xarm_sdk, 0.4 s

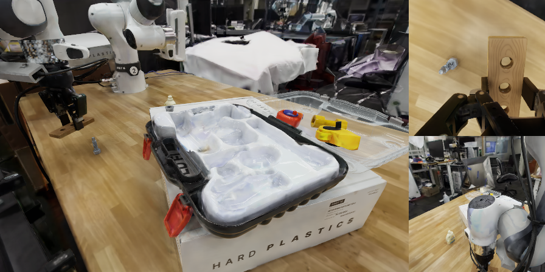R 359 242 74, 0 -1 -100, -34 94 -1, 40. Camera 196 -368 330, 67 55 -50, 64 -77 0
arm.set_servo_cartesian([359.0, 242.5, 73.8, -179.3, -0.5, -160.3])
arm.set_gripper_position(405)

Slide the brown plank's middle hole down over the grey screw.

arm.set_servo_cartesian([360.9, 219.9, 76.2, -180.2, -0.2, -159.3])
arm.set_gripper_position(5)
